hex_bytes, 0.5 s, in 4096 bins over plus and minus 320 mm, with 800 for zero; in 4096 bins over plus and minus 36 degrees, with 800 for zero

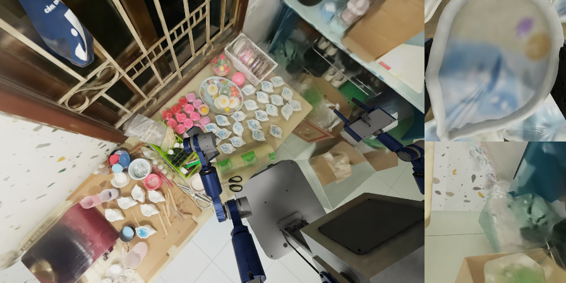R 659 796 295, -41 39 83, 81 -27 53, 86. L -5 837 119, 23 96 16, 61 -1 -79, 54. Camera 913, 0 99 15, 100 0 0

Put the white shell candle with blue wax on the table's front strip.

80080080080080080000084D8177BA8008008006EC
